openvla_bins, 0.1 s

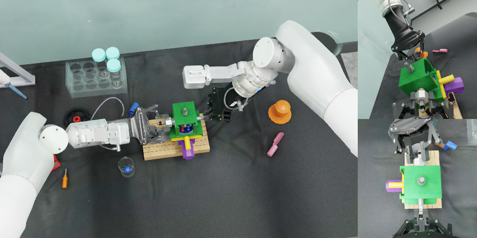R 71 -9 1062, -49 45 74, -15 -89 44, 7. L -38 10 1056, 93 -13 35, 11 99 7, 23. Camera 1083, 0 -44 -90

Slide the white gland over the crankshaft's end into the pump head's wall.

128 128 128 128 128 128 0 130 127 128 128 128 128 0
